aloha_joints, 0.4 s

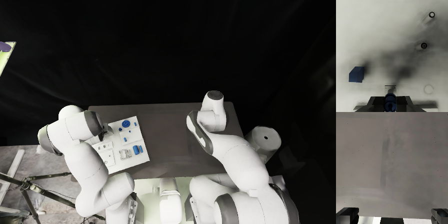R joints 0 -39 0 -159 -1 120 44, 331 -251 311, 1 -1 -100, 2 -100 1, 78. L joints 24 21 -2 -145 2 166 50, 418 423 46, 0 0 -100, 28 -96 0, 12. Camera -178 -7 1208, 57 -4 -82, -6 -100 1
[0.427, 0.362, -0.029, -2.528, 0.031, 2.890, 0.877, 0.16, 0.003, -0.677, -0.003, -2.767, -0.011, 2.098, 0.775, 1.00]

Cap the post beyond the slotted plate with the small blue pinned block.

[0.425, 0.359, -0.027, -2.530, 0.033, 2.889, 0.875, 0.09, 0.003, -0.677, -0.003, -2.767, -0.011, 2.098, 0.775, 1.00]
